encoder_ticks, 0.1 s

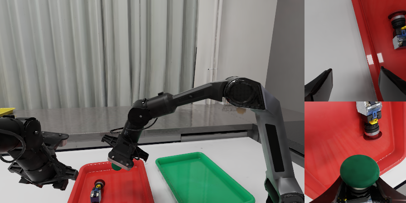R joints 64 109 -83 -17 44 -87, 253 97 116, 36 29 -89, 30 86 41, 26. L joints -6 43 -23 0 43 7, 179 276 124, 51 1 -86, -22 -97 -14, 57. Camera -266 91 434, 96 -20 -21, -20 -98 0
2771,3290,1102,1858,2545,1061,26,1983,2538,1791,2049,2538,2131,57

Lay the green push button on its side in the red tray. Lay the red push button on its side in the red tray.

2809,3342,1071,1848,2643,970,0,1985,2538,1789,2047,2538,2132,58
